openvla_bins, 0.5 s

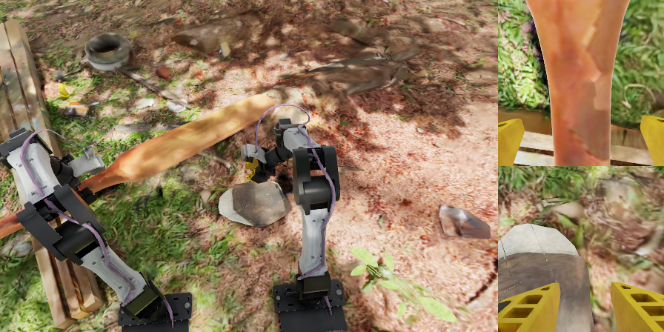R 1 21 1003, -75 44 49, -10 -81 58, 42. L -488 60 866, 11 37 92, 61 71 -36, 94. Camera 918, -1 -57 -82

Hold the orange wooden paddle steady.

128 135 139 127 129 128 113 128 128 128 128 128 128 255
